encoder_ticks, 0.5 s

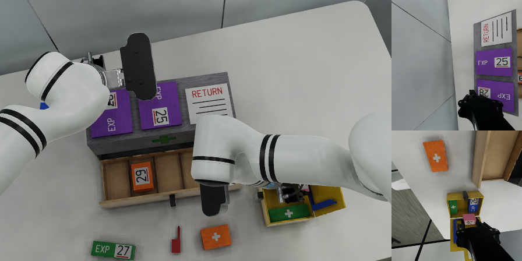R joints 82 109 -156 -53 74 96 -16, 301 -199 84, -4 -54 -84, 99 -10 2, 39. L joints -82 -88 157 47 97 49 -134, 559 128 160, 46 -4 -88, -88 6 -47, 0. Camera 164 37 900, 33 -7 -94, -22 -98 0
2986,3294,270,1443,2889,3138,1866,39,1118,1049,3831,2581,3153,2610,527,0

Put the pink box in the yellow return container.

2987,3310,263,1436,2888,3143,1874,35,1118,1049,3831,2581,3153,2610,527,0
